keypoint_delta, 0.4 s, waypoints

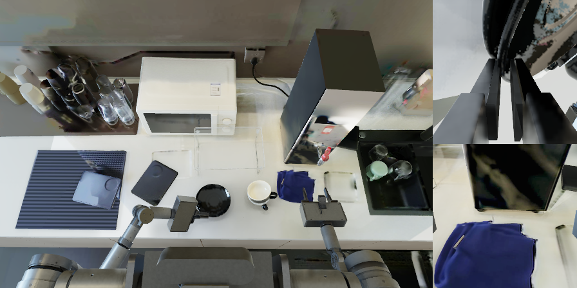R 400 1181 335, 0 41 91, 100 0 0, 80. L -49 1322 264, 85 53 6, 33 -62 72, 5. Camera 1368, 0 91 42, 100 0 0

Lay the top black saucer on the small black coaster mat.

R498502499 L500491499498502498502496506
